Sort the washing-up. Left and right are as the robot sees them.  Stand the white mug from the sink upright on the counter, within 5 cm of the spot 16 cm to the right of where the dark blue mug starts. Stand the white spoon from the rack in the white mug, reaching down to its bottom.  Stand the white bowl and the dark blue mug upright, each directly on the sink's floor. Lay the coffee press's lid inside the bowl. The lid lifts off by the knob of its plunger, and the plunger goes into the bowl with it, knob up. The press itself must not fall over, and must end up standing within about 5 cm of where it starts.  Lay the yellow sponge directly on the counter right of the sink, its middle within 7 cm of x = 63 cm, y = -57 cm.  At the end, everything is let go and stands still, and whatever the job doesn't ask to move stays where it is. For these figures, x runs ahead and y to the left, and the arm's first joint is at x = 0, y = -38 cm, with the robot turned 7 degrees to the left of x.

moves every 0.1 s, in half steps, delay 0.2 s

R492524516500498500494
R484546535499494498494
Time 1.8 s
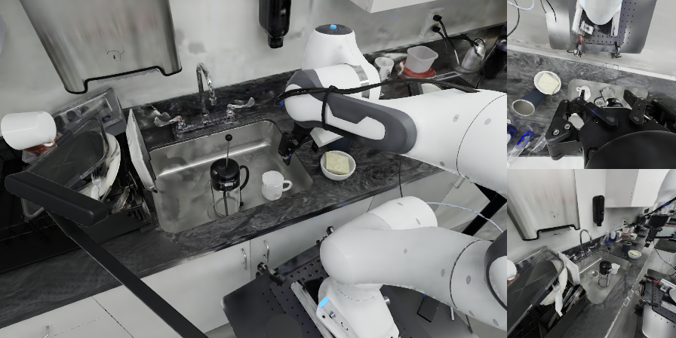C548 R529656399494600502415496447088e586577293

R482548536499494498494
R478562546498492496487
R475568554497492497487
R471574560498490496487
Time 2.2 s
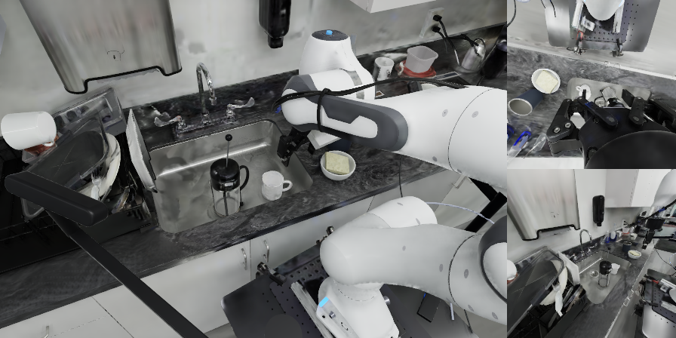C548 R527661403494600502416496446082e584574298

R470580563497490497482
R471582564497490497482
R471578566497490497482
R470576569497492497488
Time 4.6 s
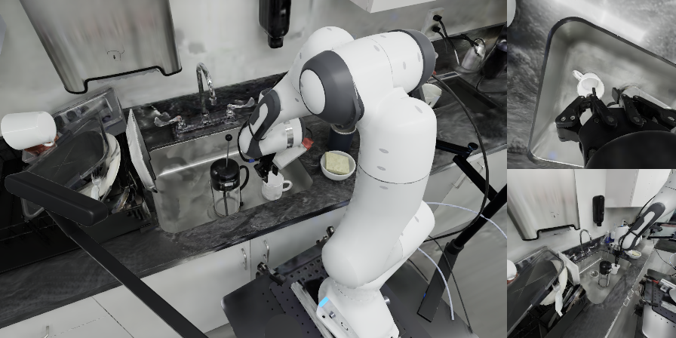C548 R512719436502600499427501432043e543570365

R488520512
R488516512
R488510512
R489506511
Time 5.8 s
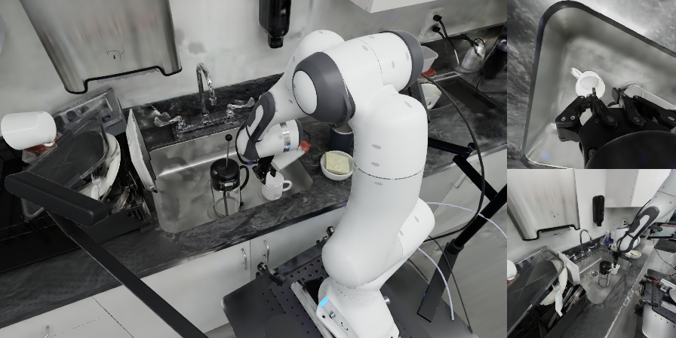C548 R510723438500600500427500432043e541572368

hold
hold
hold
hold
hold
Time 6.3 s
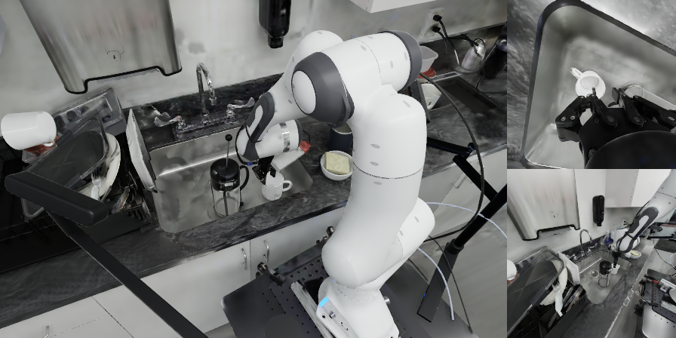C548 R510723438500600500427500432043e540573369

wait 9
R492522497
R486546493
R486564493
R491578493
R497574497
R501560502
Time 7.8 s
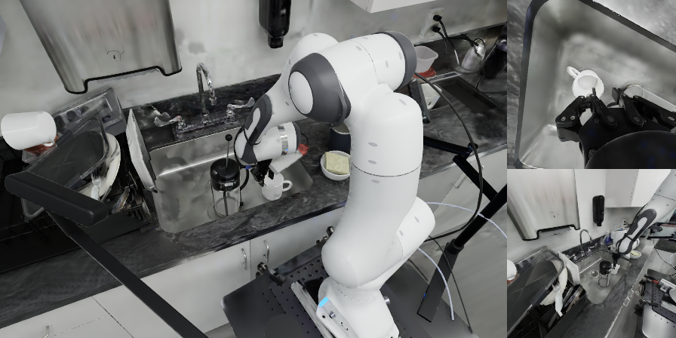C548 R508728437499600500427500432043e538575371

R500540506
R499522507
R497512508
R496508506
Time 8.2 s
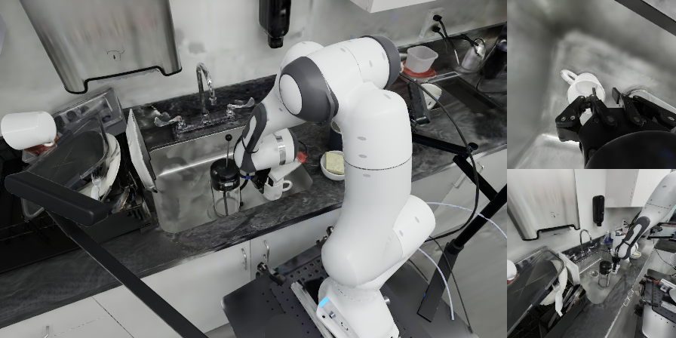C548 R508734436500600500427500432043e536578375

R497508503
R499508503
R499508503
R499508503
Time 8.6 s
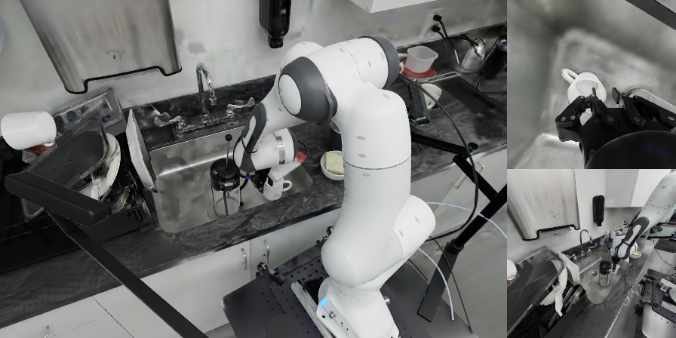C548 R508734437500600500427500432043e535578376

R499506503500500500460
R500504500500500500460
R500502500502500499460
R500500500502500499475
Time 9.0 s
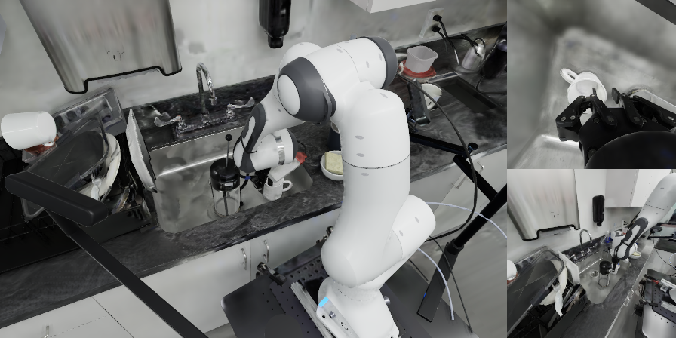C548 R508735437500600499427500432026e535579377

R500498500500500500490
R503500492499500498495
R503500492499500498495
R503500492499500498495
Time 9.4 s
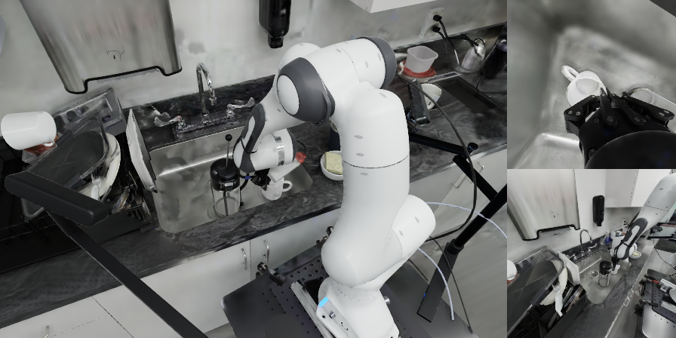C548 R508735438500600500427500432006e535579377

R503500492
R503500492
R503500492
R503500492
R503474492
R503448492
R503402492
R503360497
R503330501
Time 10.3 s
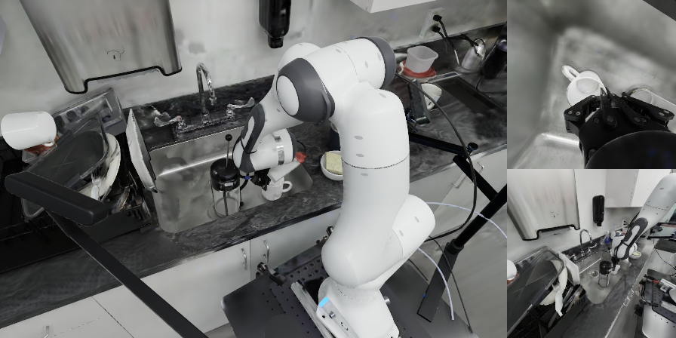C548 R508734437501600499427500432005e536577374

R503356503
R506358500
R508404499
R509436501
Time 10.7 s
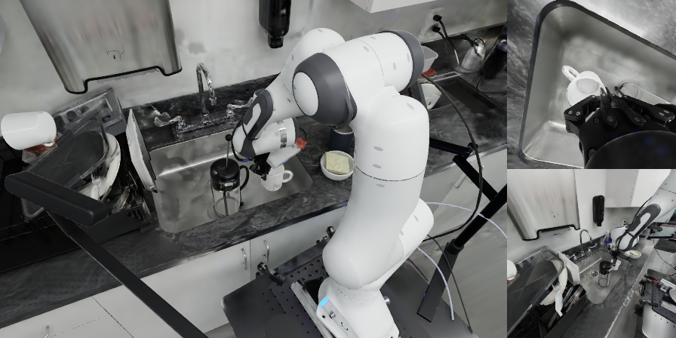C548 R507716437501600499427499432005e542571365

R506460504
R507474506
R506476508
R505474511
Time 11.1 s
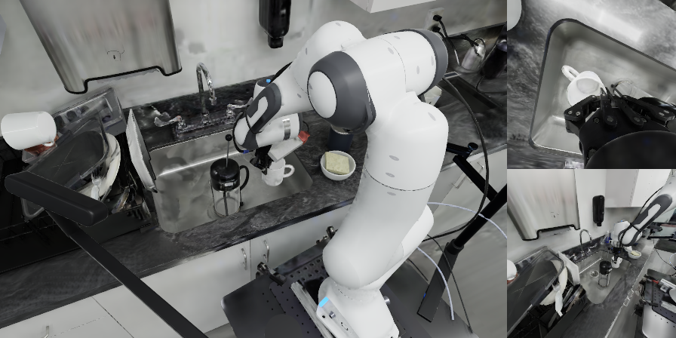C548 R507711435500600498427499432005e545568360

R503474512
R499476509
R500484504
R498492501
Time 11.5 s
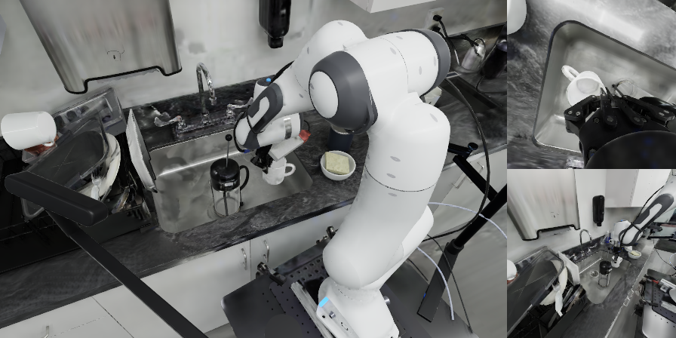C548 R508709437501600500427501432005e546567359

hold
R500506500
R500506500
R500506500
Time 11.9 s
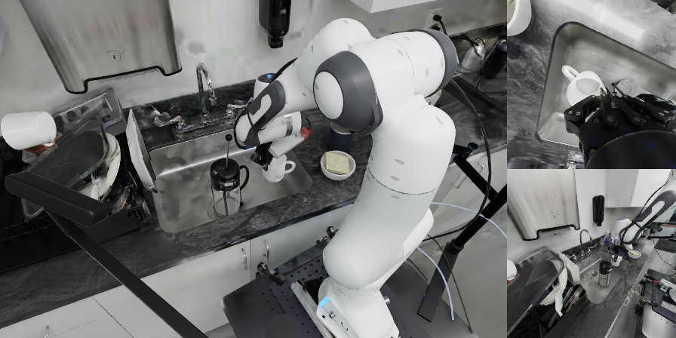C548 R508707437501600500427500432005e547567358

R500506500
R501506502
R501506502
R501506502
R501506502
R501506502
R499504503
R500502504
R498500505
R498500505
R498498505
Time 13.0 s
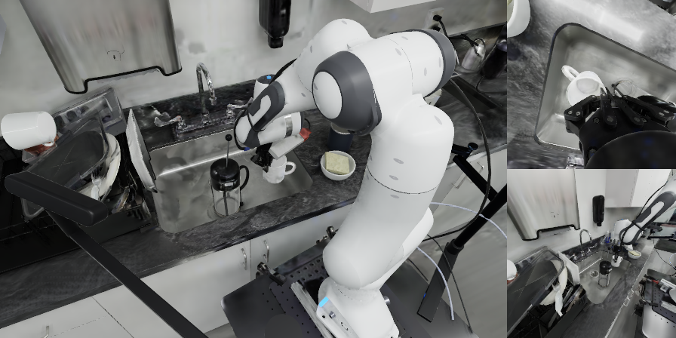C548 R508708436501600500427500432005e547567358

R512470512501510502495
R526440522503518503495
R551408533503532503495
R574382536503542503495
R590370538504550505495
R598370537504552505495
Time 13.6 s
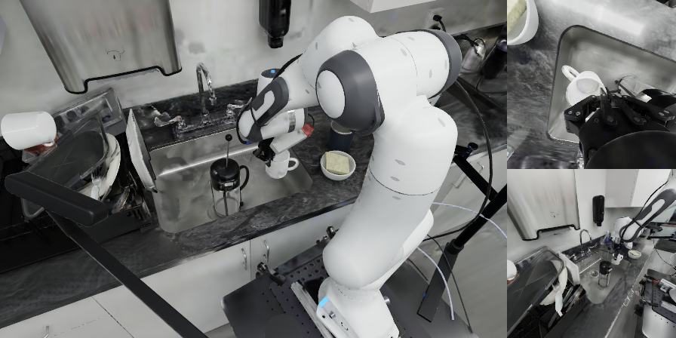C548 R513701442501600502418502442005e551565355

R603378535504554505496
R607388533504554505495
R611398536504552505495
R615402541504552505495
